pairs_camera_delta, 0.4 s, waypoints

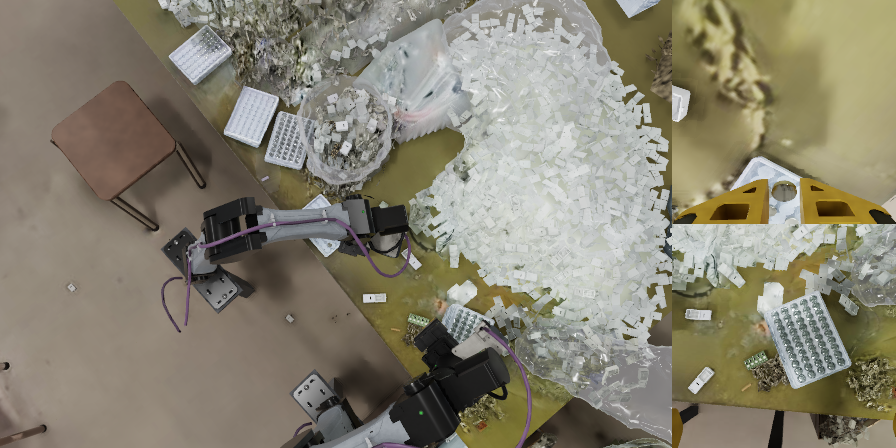R 223 225 1012, 36 -19 91, 69 71 -13, 93. L 53 33 1313, 5 17 98, -27 95 -15, 10. Camera 1357, 0 -19 -98

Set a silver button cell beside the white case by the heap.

L: position x=+73 y=+28 z=-5 rotation rx=-1.8 ry=-2.8 rz=-20.8 grip=-5
